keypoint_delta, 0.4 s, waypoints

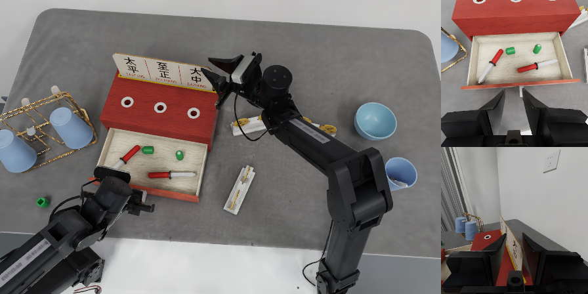R -13 638 479, -85 2 53, 53 -1 85, 33. L -212 786 201, 11 82 56, 98 0 -20, 32. Camera 876, 2 92 38, 100 -2 0

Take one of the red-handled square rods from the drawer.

R500500500498501496503501504 L471470572512523440513520471
